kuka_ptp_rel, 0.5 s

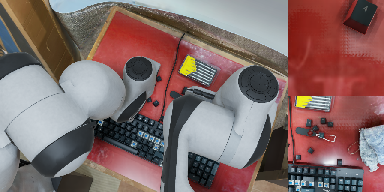R joints 0 -38 0 -158 1 121 45, 332 -232 303, -1 2 -100, -3 -100 -2, 78. L joints -41 27 7 -143 -16 169 -58, 386 -4 12, 0 0 -100, 99 -10 0, 21. Camera 117 -108 1166, 23 8 -97, 31 -95 0

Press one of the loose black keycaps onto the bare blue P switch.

R: GRIP(78.0)
L: PTP_REL {A1 -0.05, A2 -0.06, A3 -0.01, A4 -0.07, A5 0.01, A6 0.03, A7 -0.07}
L: GRIP(23.0)
